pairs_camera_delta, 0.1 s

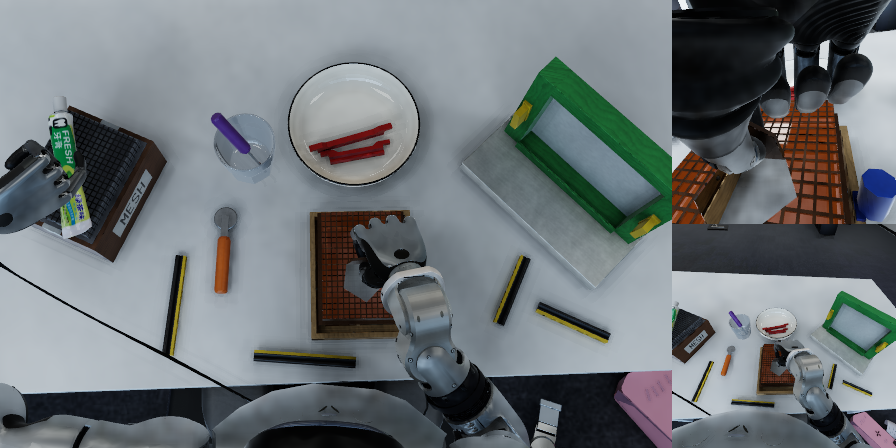R 32 46 891, -37 30 88, 15 95 -26, 3, tips 9 -83 131, 6 -100 131, 13 -74 87, 27 -78 83, 40 -81 75. L -334 -73 823, -15 -62 77, 98 -21 2, 55, tips -9 62 136, -10 132 133, 5 79 82, 19 82 79, 34 82 75. Camera 947, 0 -25 -97

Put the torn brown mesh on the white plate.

R: position x=-2 y=-37 z=-12 rotation rx=+0.3 ry=+0.2 rz=+0.1 grip=-3 thumb thumb_x=+0 thumb_y=+0 thumb_z=+0 index index_x=+0 index_y=+0 index_z=+0 | L: position x=+0 y=+0 z=+0 rotation rx=+0.0 ry=+0.1 rz=+0.1 grip=+3 thumb thumb_x=+0 thumb_y=+0 thumb_z=+0 index index_x=+0 index_y=+0 index_z=+0
